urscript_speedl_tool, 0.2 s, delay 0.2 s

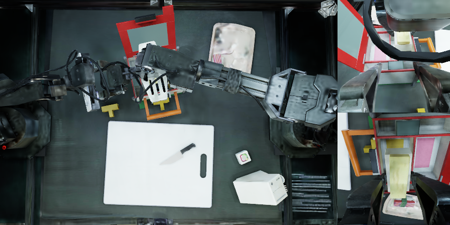R -16 714 145, 0 100 0, -20 0 98, 36. L -117 699 141, 89 42 19, 21 0 -98, 47. Camera 856, 2 100 7, 100 -2 0

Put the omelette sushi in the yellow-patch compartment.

speedl(in_tool([0.006, -0.002, 0.062, 0.00, 0.00, 0.00]), a=5) # right
rq_move(152) # right
speedl(in_tool([-0.059, 0.042, -0.208, 0.02, -0.01, 0.01]), a=5) # left
rq_move(56) # left
